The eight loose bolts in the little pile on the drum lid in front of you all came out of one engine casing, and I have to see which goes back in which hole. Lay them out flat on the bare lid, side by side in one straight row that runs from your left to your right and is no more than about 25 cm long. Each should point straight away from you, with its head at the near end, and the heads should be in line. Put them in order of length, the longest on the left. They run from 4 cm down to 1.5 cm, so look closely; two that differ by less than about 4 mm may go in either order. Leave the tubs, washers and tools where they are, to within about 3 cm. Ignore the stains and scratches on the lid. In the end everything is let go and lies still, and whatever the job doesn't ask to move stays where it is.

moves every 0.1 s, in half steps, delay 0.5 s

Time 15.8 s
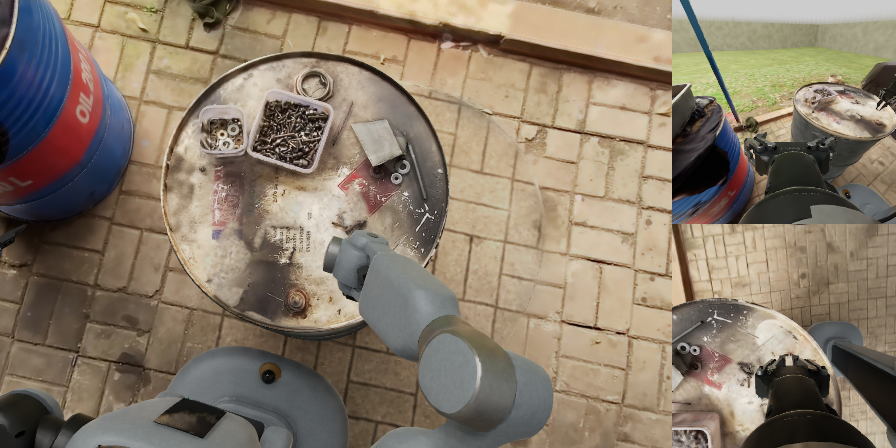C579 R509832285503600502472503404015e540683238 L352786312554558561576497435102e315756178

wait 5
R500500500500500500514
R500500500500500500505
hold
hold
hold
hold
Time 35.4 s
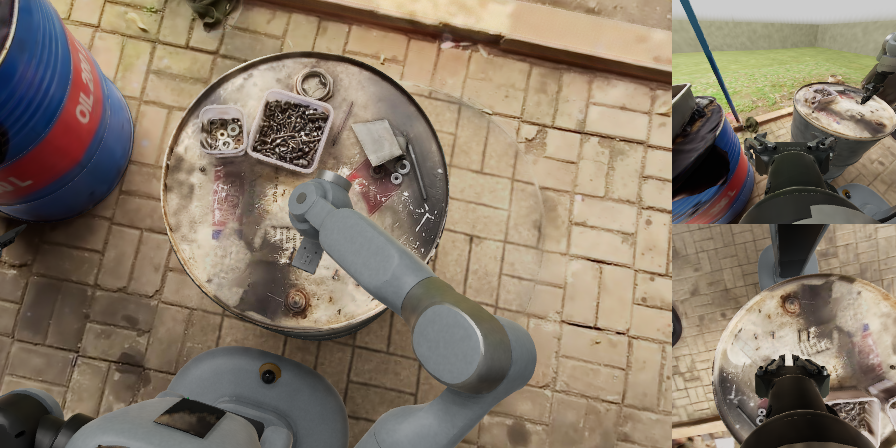C579 R498825302503600497408504539016e541695248 L352786312554558561576497435102e315756178

hold
hold
hold
R502508488
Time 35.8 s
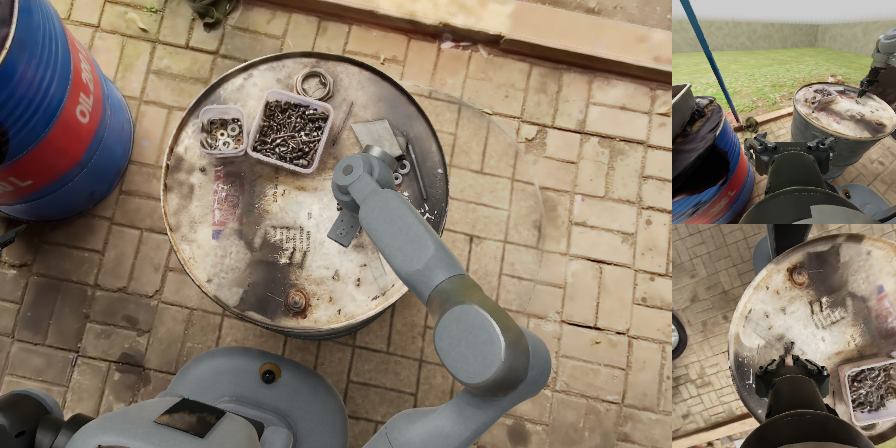C579 R512826310503600497414504550016e546699246 L352786312554558561576497435102e315756178

R506516477
R505522481
R502522490
R498520498
R498516498
R504508499
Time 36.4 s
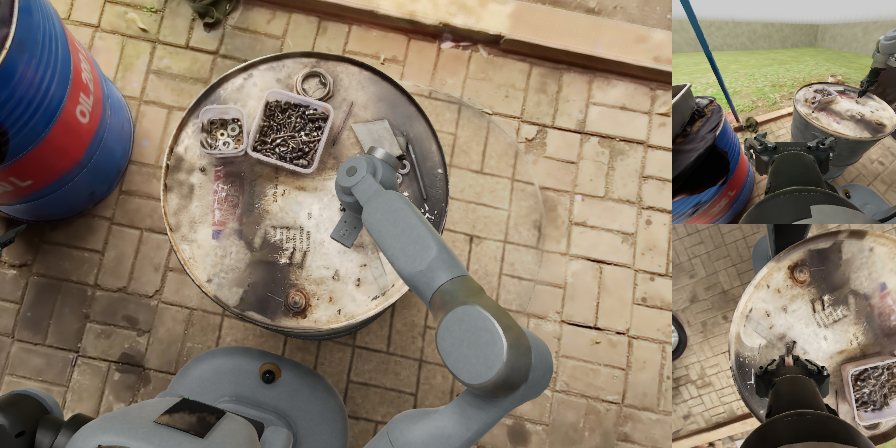C579 R513827310503600497414504551016e547700246 L352786312554558561576497435102e315756178

R509506497
R515506495
R520506491
R514496492
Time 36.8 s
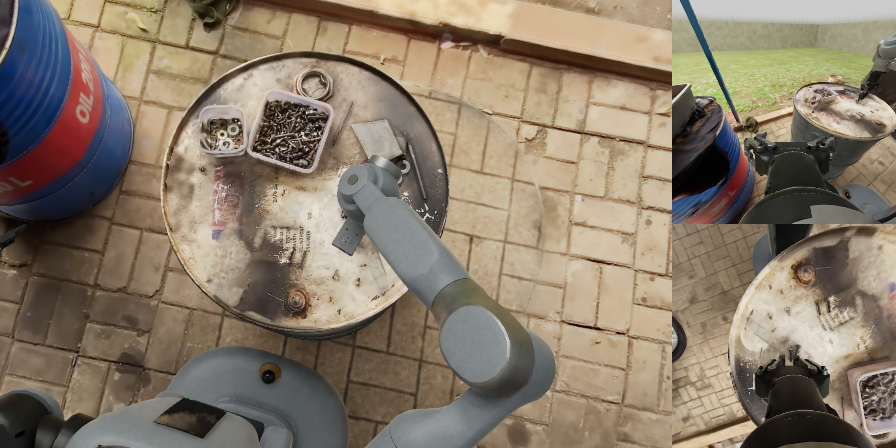C579 R514831308503600497414504551016e548701246 L352786312554558561576497435102e315756178

R507488493
R501478506
R499470520
R497478520
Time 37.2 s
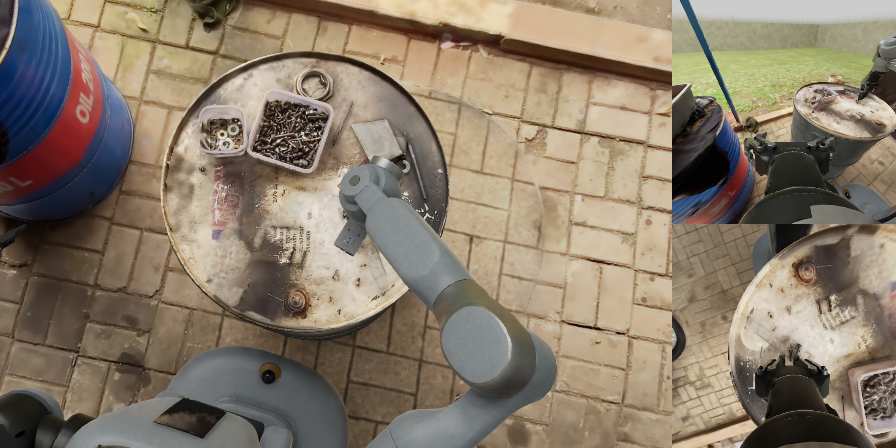C579 R514831308502600498414503551016e548702246 L352786312554558561576497435102e315756178

R498490512
hold
hold
hold
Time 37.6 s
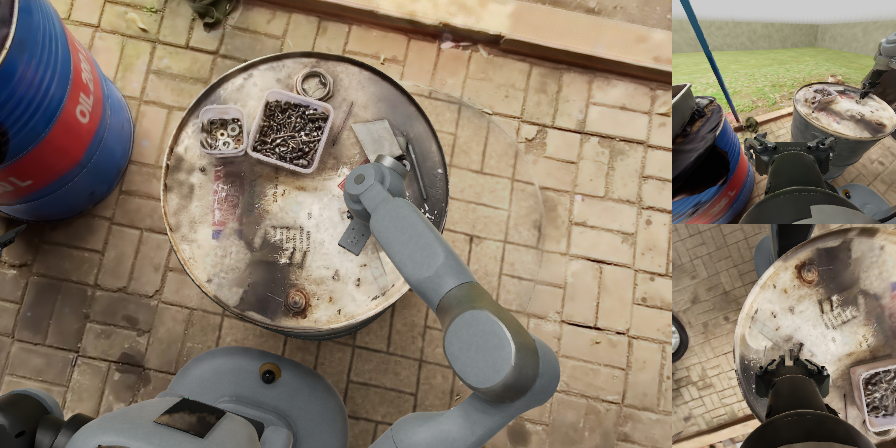C579 R516828308503600497414504551016e548700244 L352786312554558561576497435102e315756178

hold
hold
hold
R493508493
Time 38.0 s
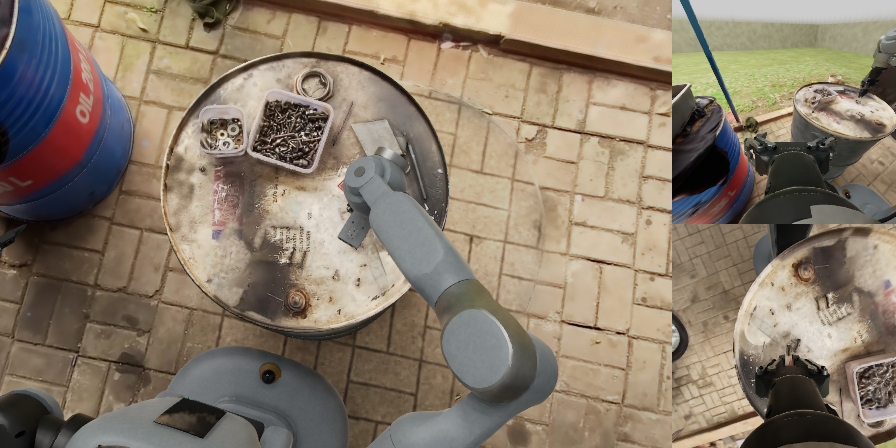C579 R516826310503600497414504551016e548700245 L352786312554558561576497435102e315756178

R488516488498496502500
R490522488
R497524495
R498520498
R502518500
R502512500
R504510501
R502506500
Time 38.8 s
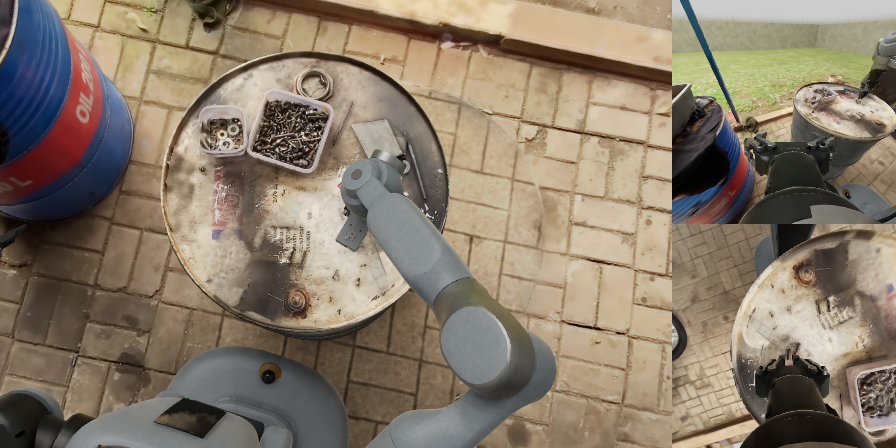C579 R514829308502600496413504549016e548701246 L352786312554558561576497435102e315756178

R502506500
R502502502502502498484
R502502500502502498484
R502502498500500500491
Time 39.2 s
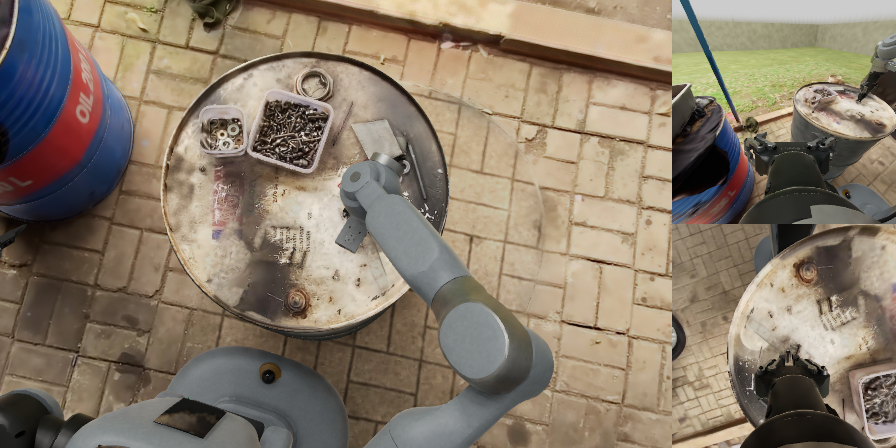C579 R514832308502600496413504549016e547703247 L352786312554558561576497435102e315756178

R502502498500500500492
R502500500500500500492
R502500500500500500492
hold
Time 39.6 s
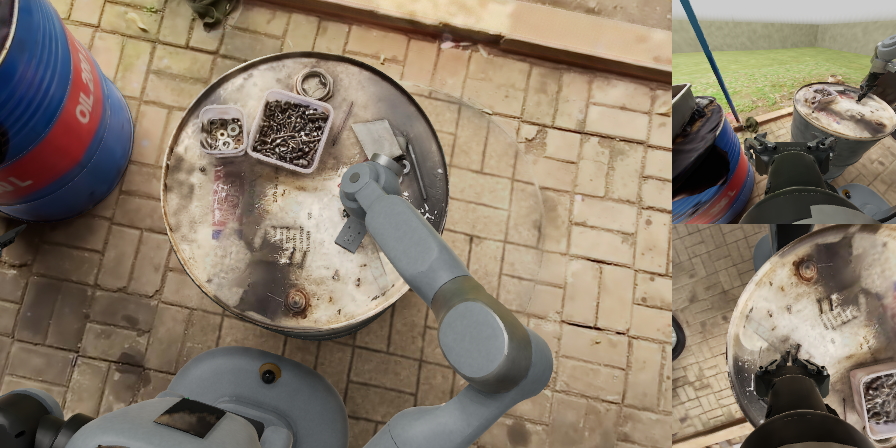C579 R514833309502600496413504550010e547703247 L352786312554558561576497435102e315756178

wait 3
R502496500
R502490500
R500480500
R498470500
R480470488500496500492
R463474479500492500492
R432482458500484500492
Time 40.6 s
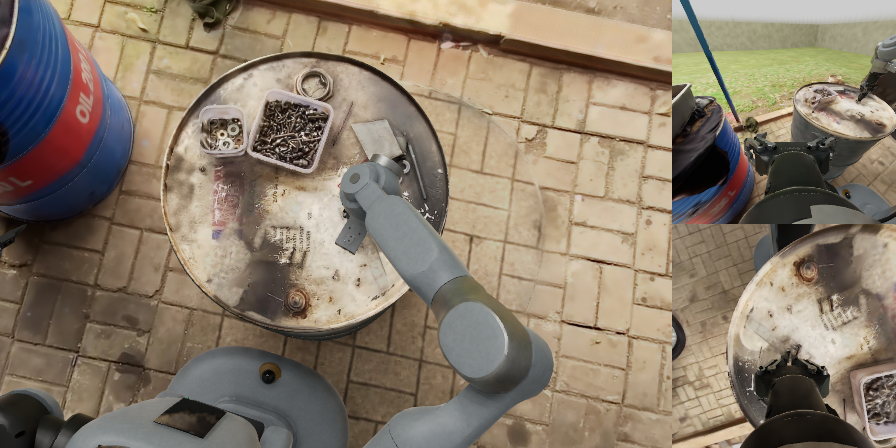C579 R514832308502600496413504549009e547702247 L352786312554558561576497435102e315756178

R412486444500478500492
R399500436500476502492
R401512436500476502492e485504518
R422518446500480500492e491516519
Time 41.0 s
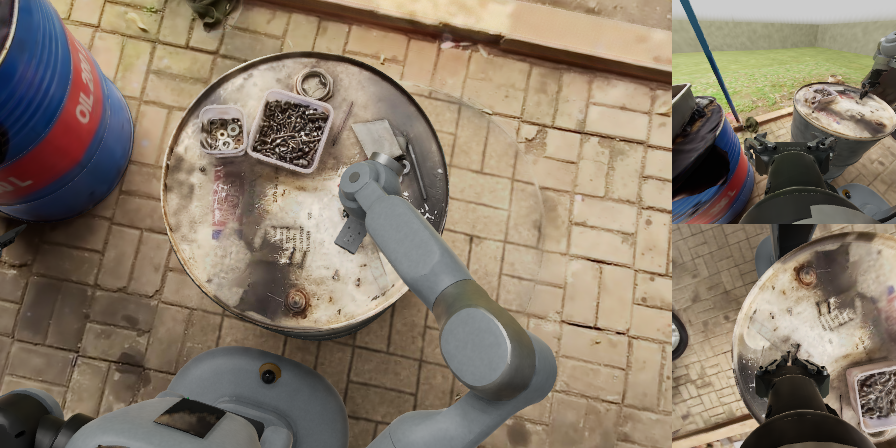C579 R514828308503600496413504549009e547700245 L352786312554558561576497435102e315756178

R442518460500486500492
R471518479498494502492
R487520492
R496516501
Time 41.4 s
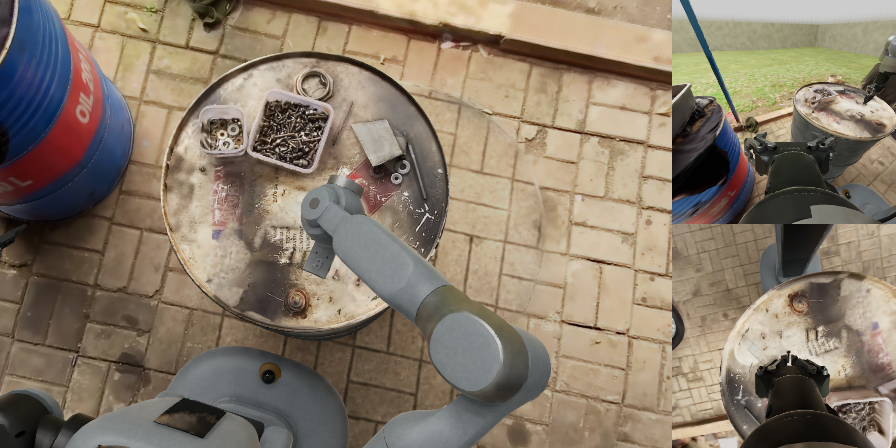C579 R498827297503600497407504536009e544696246 L352786312554558561576497435102e315756178

R496510501
R496504501e508516501
Re508514499
R496498501
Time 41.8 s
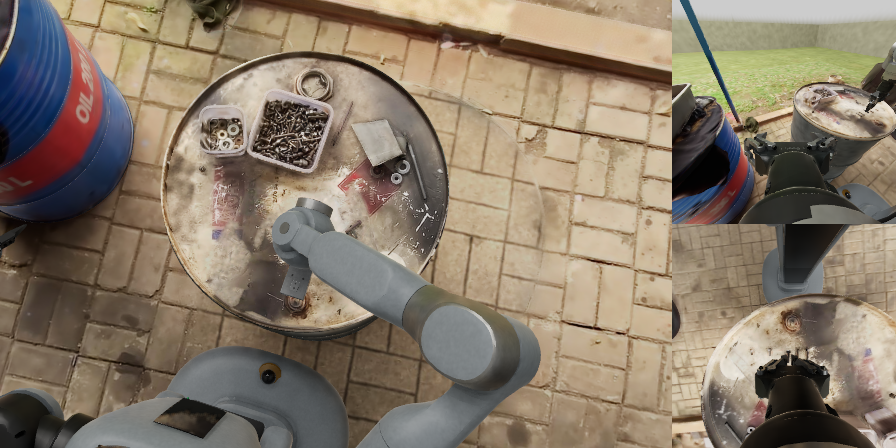C579 R489831291503600497404504529009e543699249 L352786312554558561576497435102e315756178

R498498502
hold
hold
hold
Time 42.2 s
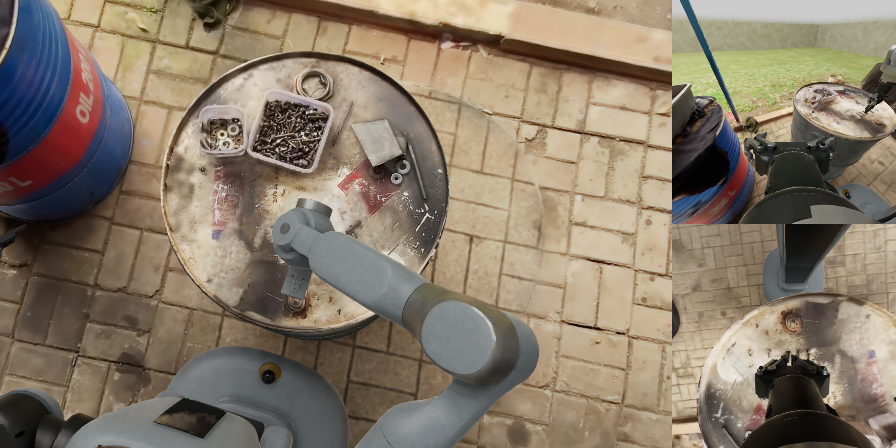C579 R489833291503600497404504529009e543701250 L352786312554558561576497435102e315756178

hold
hold
hold
R500500500500500500514
R500500500500500500511
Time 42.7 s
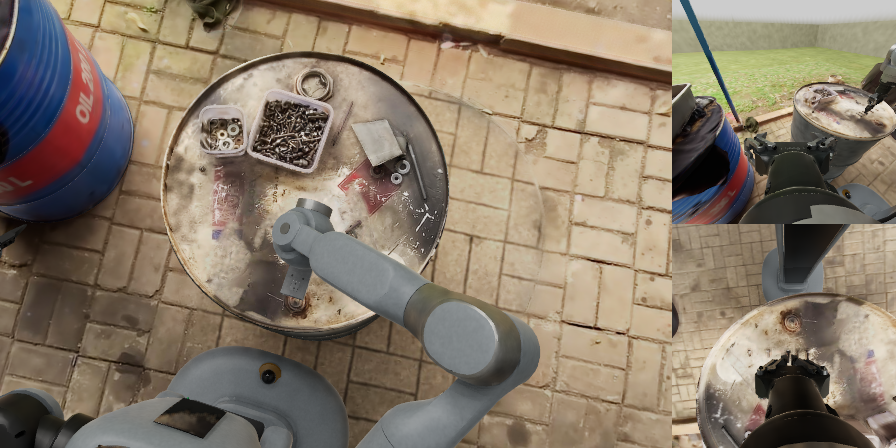C579 R488833291503600497404504529009e544702250 L352786312554558561576497435102e315756178

R500500500500500500508
hold
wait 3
R500490500
R500480500
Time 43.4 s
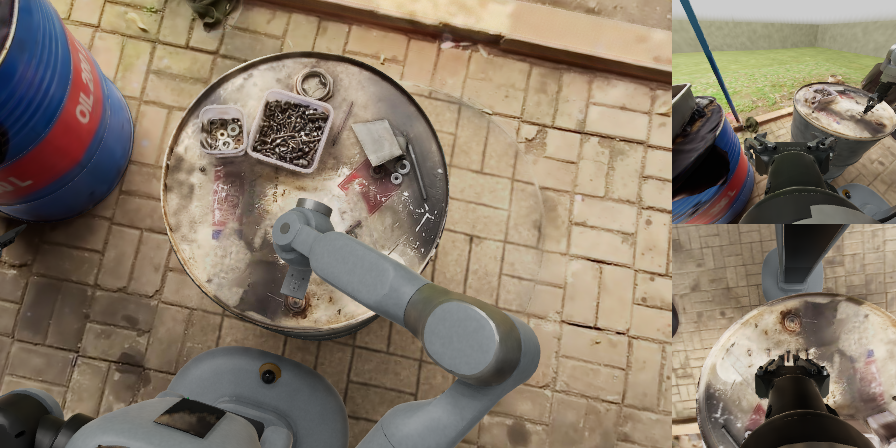C579 R488832291503600497404504529018e544702249 L352786312554558561576497435102e315756178

R500478502500492500500
R502482502500484500500
R509486508500468500500
R512488512500454500500e518508489
R519488521502438502500e524516488
R520488524499426504500
R526488525497414504500
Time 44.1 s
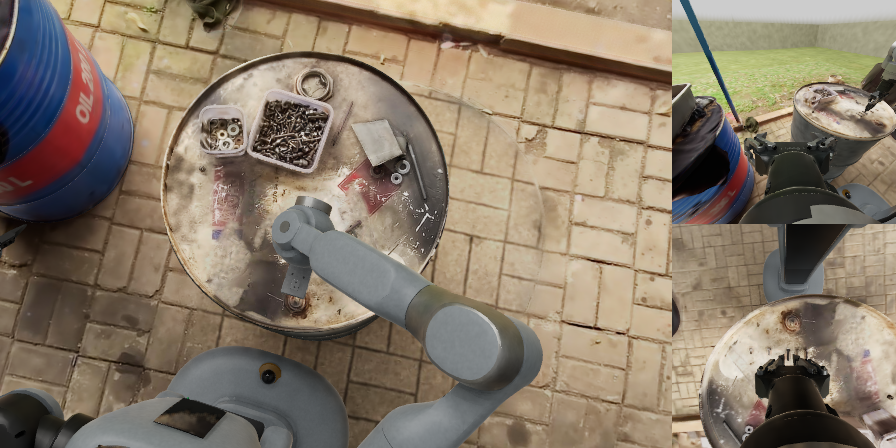C579 R489829291503600497403504526018e544701248 L352786312554558561576497435102e315756178

R526490527499408504500
R552486525499388496500e392386504
R568486520497374493500e423426499
R572488517495362493500e447454499
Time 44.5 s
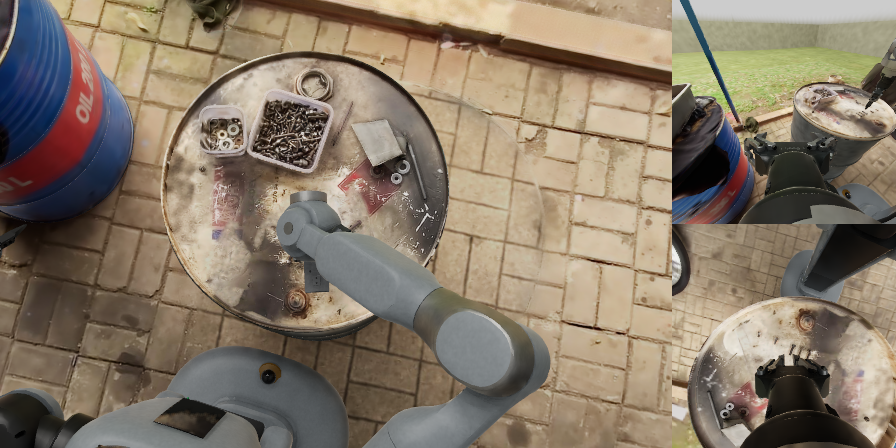C579 R492827296504600499401504485018e546700247 L352786312554558561576497435102e315756178

R575490513493354493500e467474502
R580494510492348490500e483490503
R584498508492348488500
R580502510494358489500
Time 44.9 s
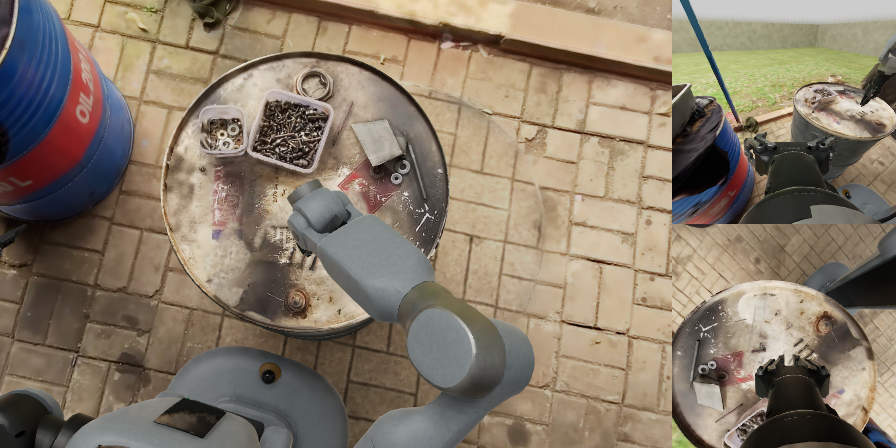C579 R492826304499600505420502440018e537690247 L352786312554558561576497435102e315756178

R571504514497382491500e523526506
R544506518500424498500e540536501
R517506517501450504500
R508504512500468502500
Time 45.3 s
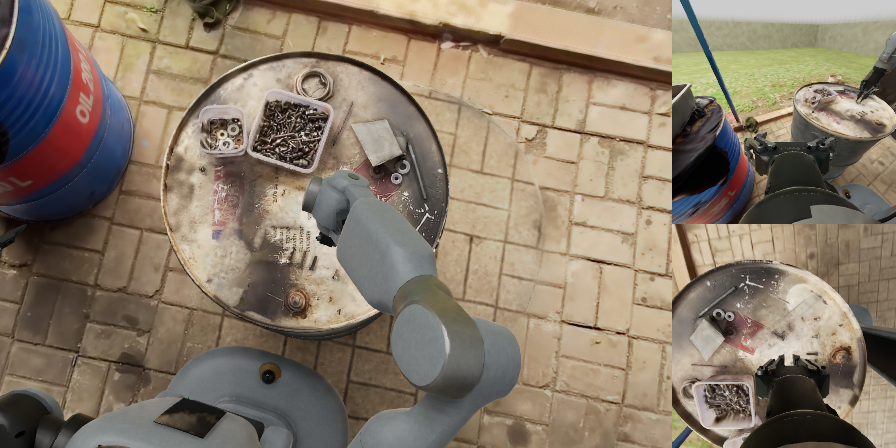C579 R495825311494600506482505402018e533687247 L352786312554558561576497435102e315756178

R507504509500482500500
R505502505500490500500e516514499
Re515512496
hold
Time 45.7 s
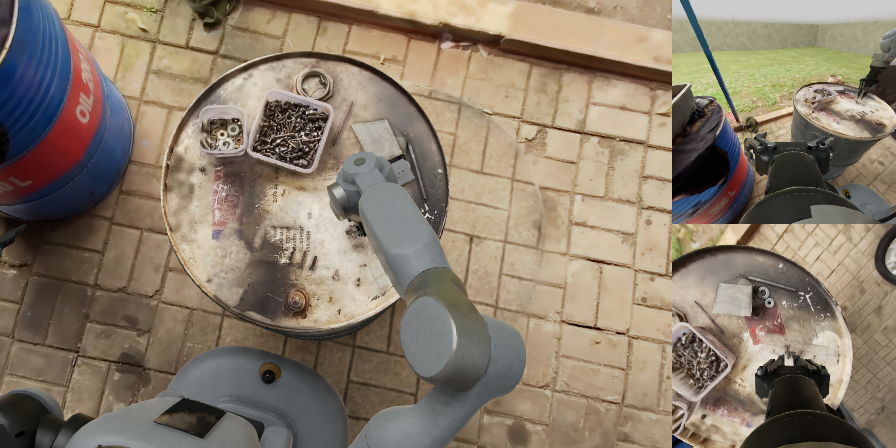C579 R505826313495600501554503416018e535690248 L352786312554558561576497435102e315756178

hold
hold
hold
hold
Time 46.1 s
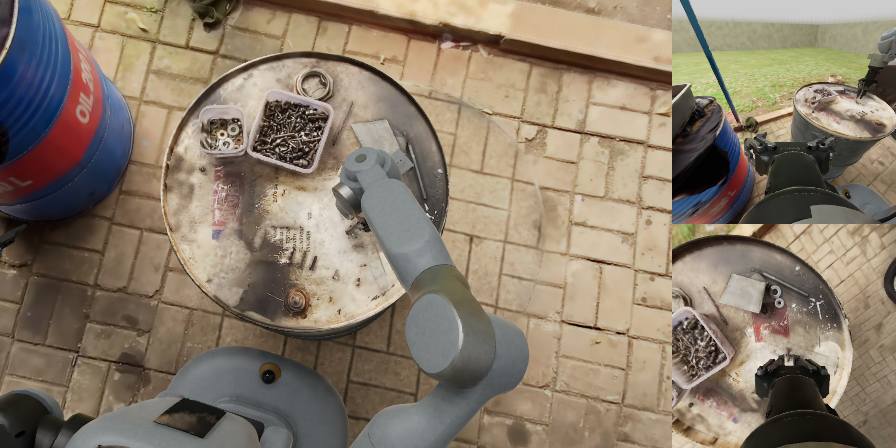C579 R505826314494600500565504424018e537692249 L352786312554558561576497435102e315756178

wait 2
R505508505
R511516508
R507524505
R502526500
R498522498
R500518498
R500514500e510514502
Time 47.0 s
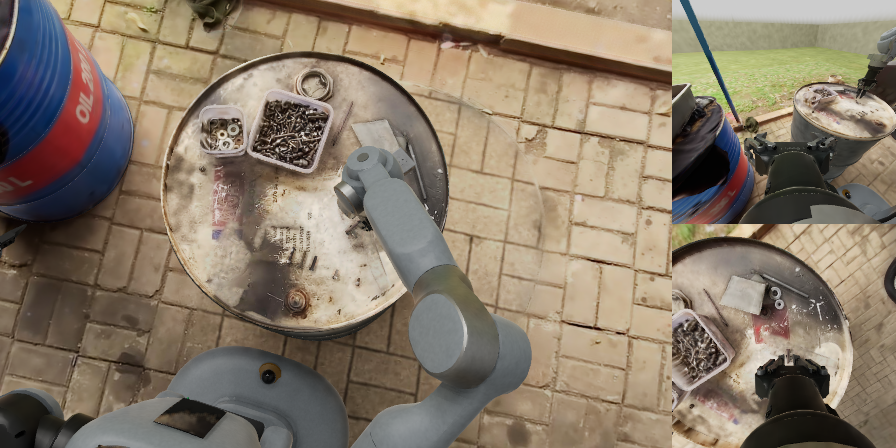C579 R506827314495600501565504424018e538693249 L352786312554558561576497435102e315756178

R500510500e510512500
R498504500500502500482
R500500502502502500482
R498500500500500502489
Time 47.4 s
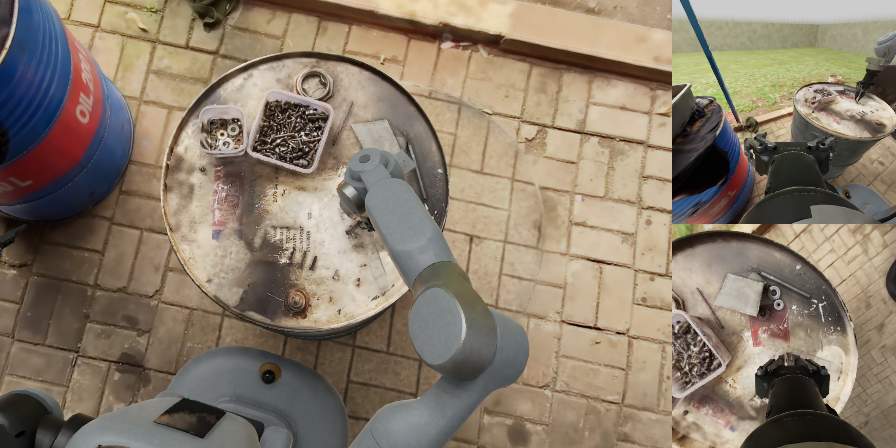C579 R507831315494600500565504424018e538696251 L352786312554558561576497435102e315756178

R496500499500500502491
R496500499500500500491
R498500500500500500491
hold
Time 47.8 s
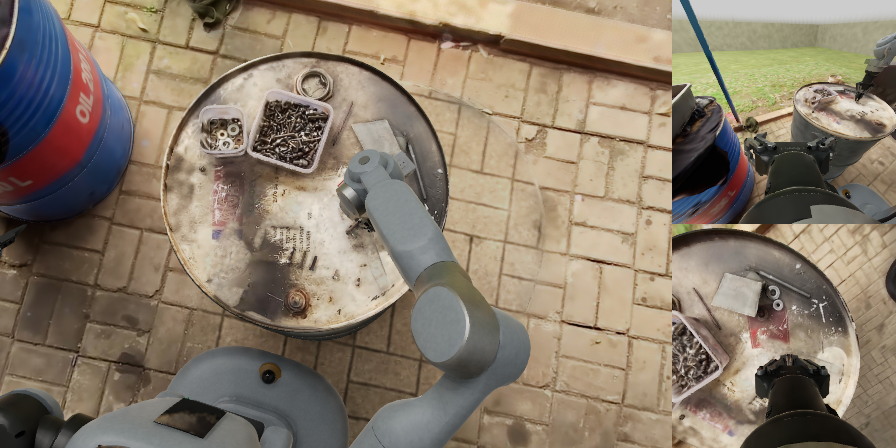C579 R507833315495600500565504424011e539698251 L352786312554558561576497435102e315756178

hold
hold
hold
R498494500
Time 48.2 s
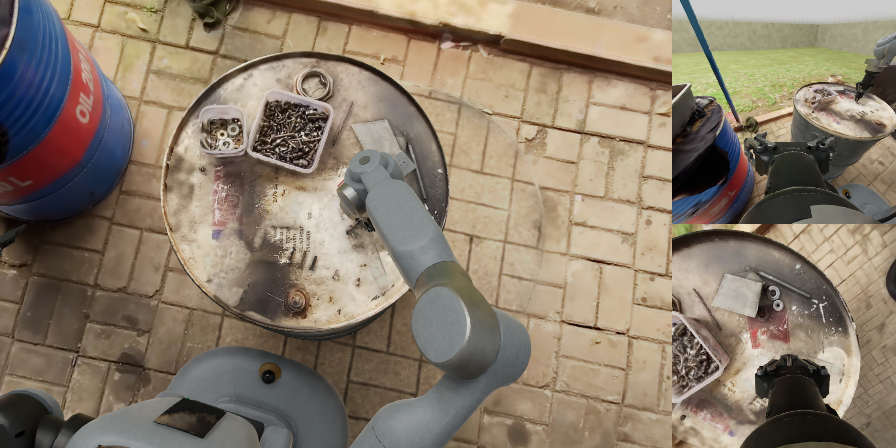C579 R507833315495600501564504424010e539698251 L352786312554558561576497435102e315756178

R498490500
R500480500
R500472498
R498476498502506500491
R494484497502514500491
R485490491502532502491
R475492490502544502491
R465494482502562502491
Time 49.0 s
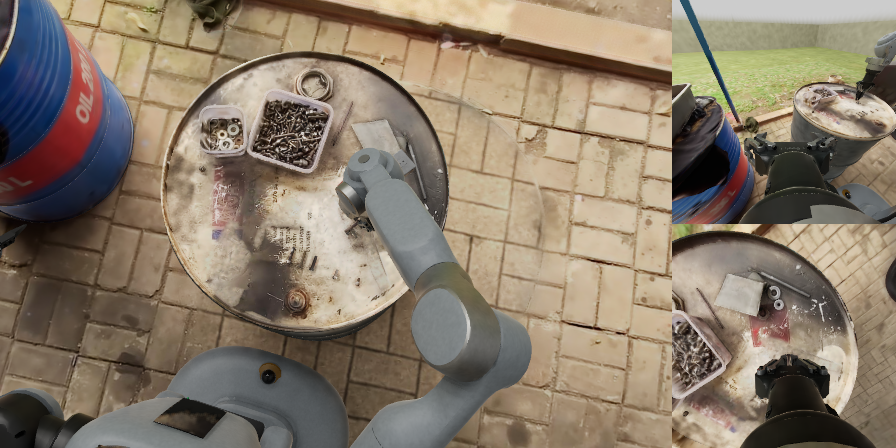C579 R507831315495600500565504424010e539697250 L352786312554558561576497435102e315756178

R455494478500576502491e518504487
R450494473496586501491e520510491
R442496472495592503491
R442500470493594503491
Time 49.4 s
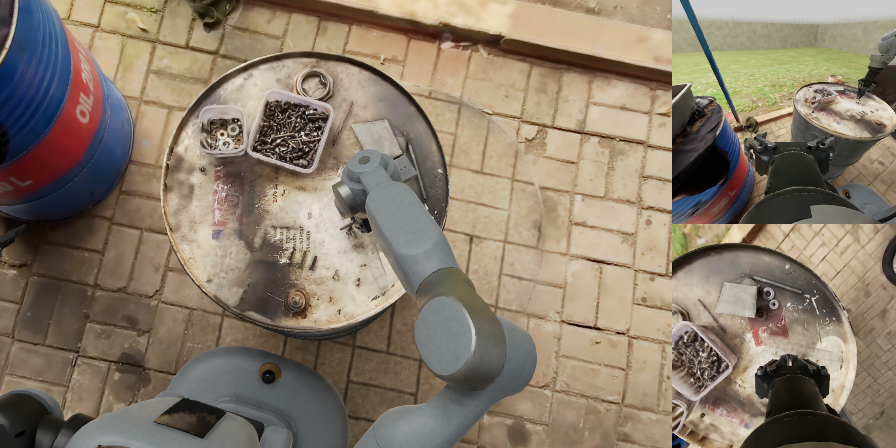C579 R505827314494600503550505414010e540694248 L352786312554558561576497435102e315756178

R442502470491594503491e476490512
R442504470489594502491e423446523
R450504473489604494491e396430529
R451508467483618491491e383436531
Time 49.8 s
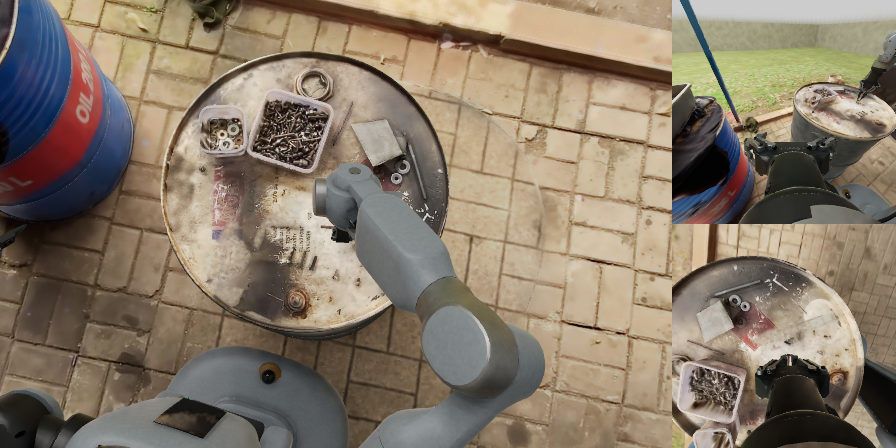C579 R497826311495600505492505400010e542694246 L352786312554558561576497435102e315756178

R446512460480630488491e379448532
R447514456476636486491e385462533
R448518450472640483491e397478535
R456518450473630481491e419496535
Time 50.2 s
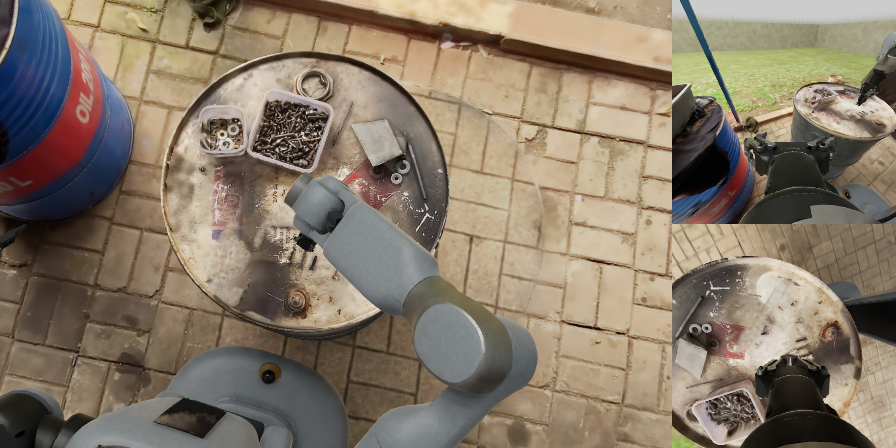C579 R486826306493600503438498422010e539694249 L352786312554558561576497435102e315756178

R461518453473614479491e444514533
R471514458476582484491e473526530
R477510470484548489491e498532522
R489514492494514497491
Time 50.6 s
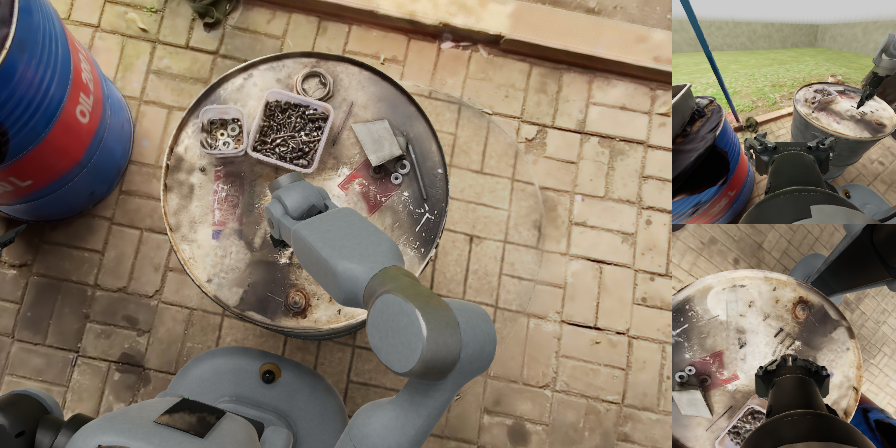C579 R477827303493600500406494465010e526688253 L352786312554558561576497435102e315756178

R496518501
R501516504e537540508
R503512505e548548506
R496506501
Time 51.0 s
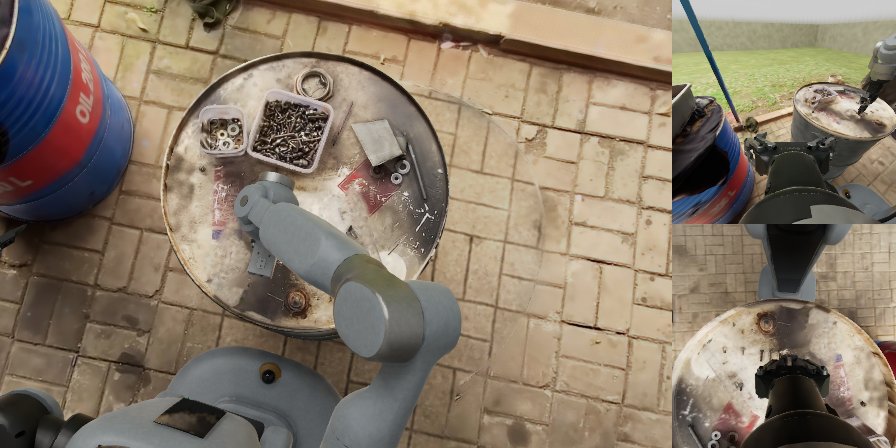C579 R471829294500599488403503525010e518690257 L352786312554558561576497435102e315756178

hold
hold
R504500503
hold
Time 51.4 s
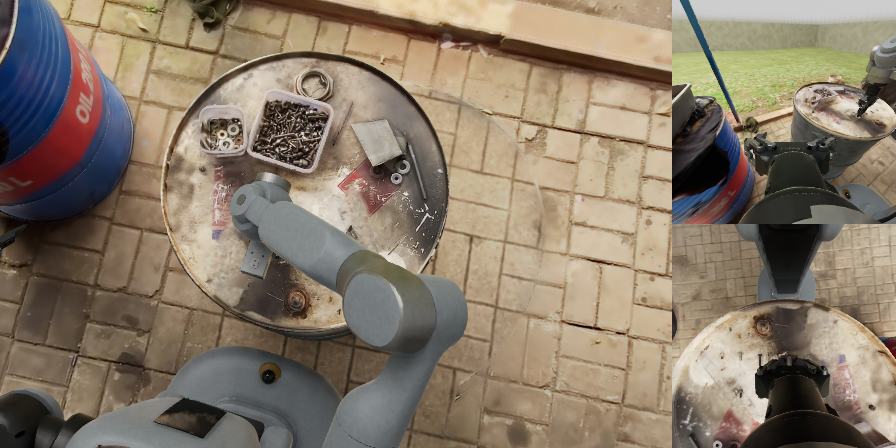C579 R471832294501599487404504527010e521696260 L352786312554558561576497435102e315756178

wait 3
R500500500500500500514
R500500500500500500510
R500500500500500500507
hold
hold
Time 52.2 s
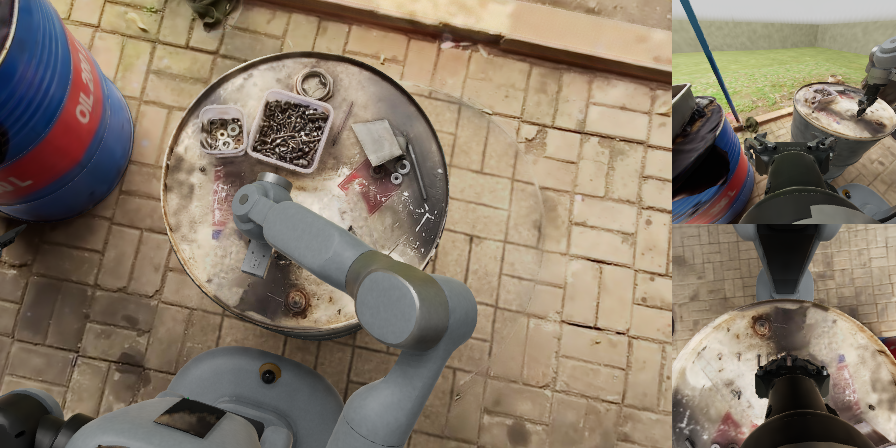C579 R470833294500599487404503528010e524699260 L352786312554558561576497435102e315756178

hold
R500490500
R500480500
R508474503506490503500e545516485
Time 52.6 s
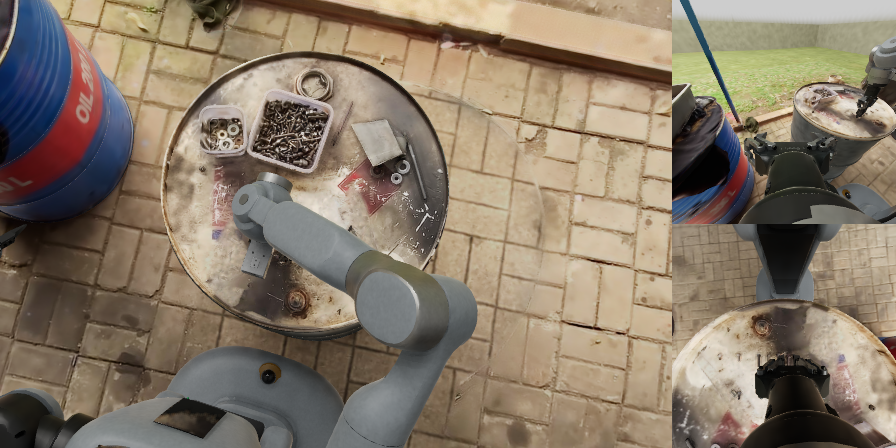C579 R470833294500599487404503528019e524699260 L352786312554558561576497435102e315756178

R515476505507478505500e565526479
R531480509511454508507
R550480519517432507507
R565482521515420505508e581526453
R573486523512414502505e528464458
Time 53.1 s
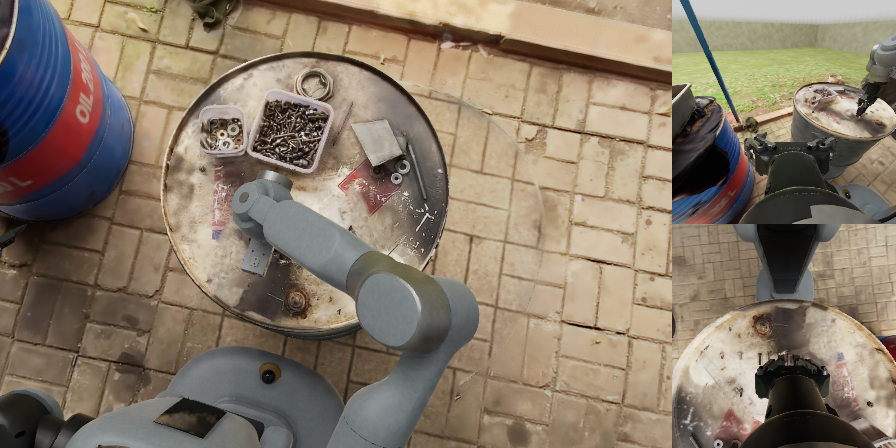C579 R471831295500599487404504528019e525698259 L352786312554558561576497435102e315756178

R571494522506412499506
R593494524506402491505e434400482
R608500523500398486500e453438490
R612504519495396483500e462462499
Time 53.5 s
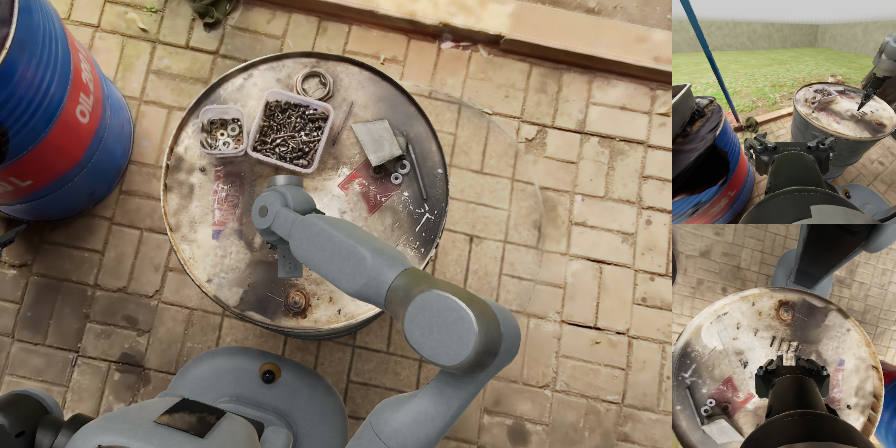C579 R481826301500600499401500487025e538700253 L352786312554558561576497435102e315756178

R594508510491416482500e460476507
R577508503489438484500e461484514
R540504503493476491500
R511500504
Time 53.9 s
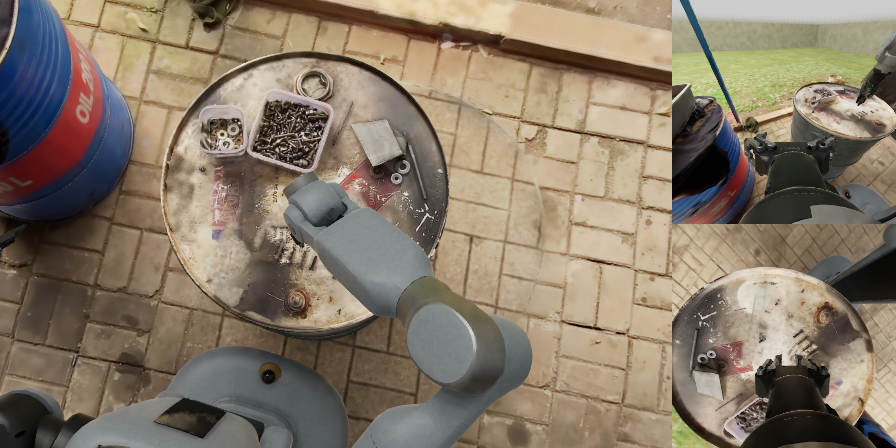C579 R488825308497600507417501444030e538693248 L352786312554558561576497435102e315756178

hold
hold
hold
hold
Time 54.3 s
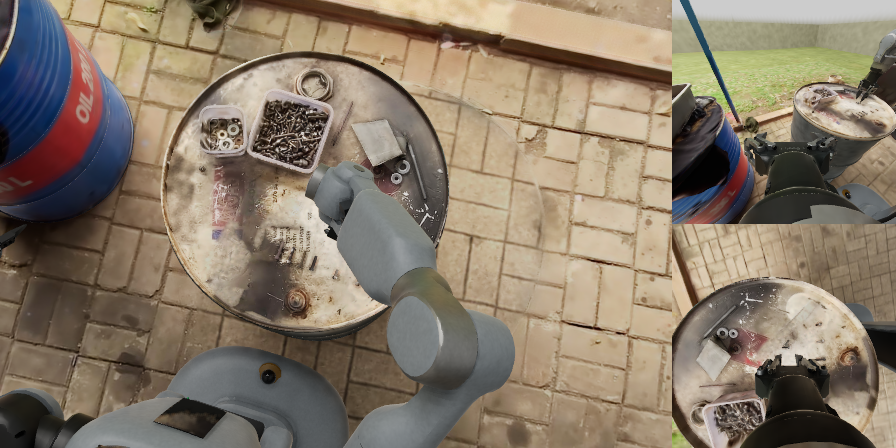C579 R502826312502600503458504409031e532688249 L352786312554558561576497435102e315756178

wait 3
R507508495500498500500
R515516493500496500500
R512524492
R505526495
R498524498
R500520500
